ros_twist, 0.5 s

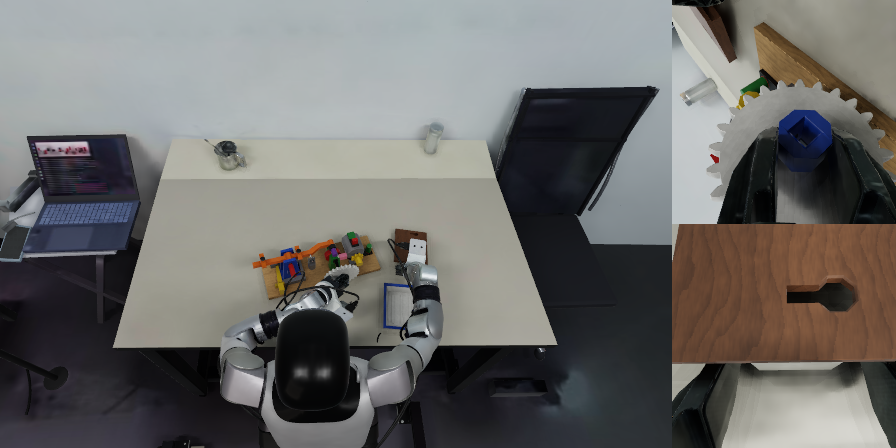R 392 -269 12, 53 -9 -84, -17 -98 -1, 63. L 324 -64 72, 67 -48 -57, -17 65 -74, 24. Camera -180 -18 1068, 57 -2 -82, 0 -100 2

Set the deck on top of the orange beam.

right_twist: {linear: {x: 0.000, y: 0.000, z: 0.001}, angular: {x: -0.01, y: 0.00, z: 0.01}}
right_gripper: {position: 0.000}
left_twist: {linear: {x: 0.000, y: -0.002, z: 0.002}, angular: {x: 0.00, y: -0.01, z: 0.00}}
left_gripper: {position: 0.000}
